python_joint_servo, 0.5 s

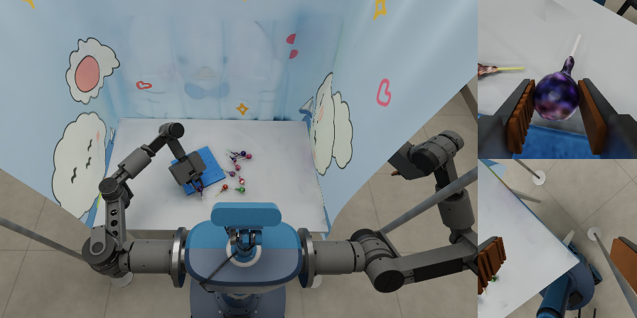R joints 54 19 -100 -70 -121 -100, 300 -494 382, 30 1 -95, -67 -71 -22, 68. L joints 4 75 -49 -127 97 104, 351 177 76, -50 -41 -76, -63 77 -1, 27. Camera -174 26 1229, 50 -2 -86, 0 -100 2
right.servo_j([0.944, 0.336, -1.747, -1.214, -2.110, -1.743])
right.gripper.move(0.068)
left.servo_j([0.069, 1.316, -0.864, -2.212, 1.697, 1.822])
left.gripper.move(0.027)

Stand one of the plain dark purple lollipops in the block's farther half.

left.servo_j([-0.089, 1.143, -1.335, -1.825, 1.544, 1.692])
left.gripper.move(0.011)
